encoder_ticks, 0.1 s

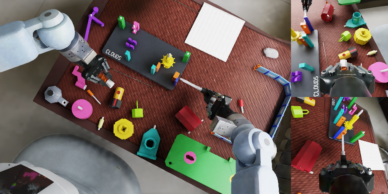R joints -29 28 -26 84 3 8 -33, 518 -271 56, 44 50 -75, 87 -3 49, 18. L joints 24 -54 24 -90 7 22 71, 398 36 54, -11 -49 -86, -98 22 0, 21. Camera 266 -169 1118, 13 7 -99, 45 -89 0
1715,2366,1755,3000,2078,2136,1678,18,2321,1437,2319,1025,2126,2302,2857,21

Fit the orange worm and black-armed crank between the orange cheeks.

1715,2366,1755,3000,2078,2136,1678,0,2325,1439,2320,1016,2127,2307,2854,0
